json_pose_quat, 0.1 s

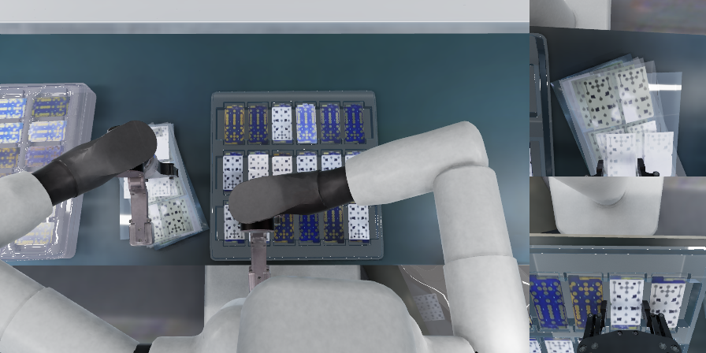R 232 66 27, -1 -1 -100, -1 100 -1, 49. L 331 288 45, 0 0 -100, -7 100 0, 49. Camera 131 55 1137, 18 0 -98, 0 -100 0
{"right": {"position": [0.232, 0.066, 0.027], "rotation": [0.003, 0.006, -1.000, 0.003], "gripper": 0.049}, "left": {"position": [0.331, 0.288, 0.045], "rotation": [0.001, -0.036, 0.999, 0.002], "gripper": 0.049}}

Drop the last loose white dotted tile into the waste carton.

{"right": {"position": [0.232, 0.067, 0.025], "rotation": [0.003, 0.007, -1.000, 0.002], "gripper": 0.047}, "left": {"gripper": 0.048}}
